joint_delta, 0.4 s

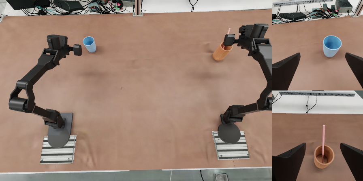R joints -3 84 76 -27 0 -3, 439 -553 262, 81 -5 -58, -3 -100 4, 64. L joints -12 89 65 -10 -3 -1, 453 437 208, 81 -13 -57, -17 -99 -1, 86. Camera -184 40 1043, 36 0 -93, -3 -100 -1

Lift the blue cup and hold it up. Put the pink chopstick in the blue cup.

R496583514590508490501 L463676529674517508500
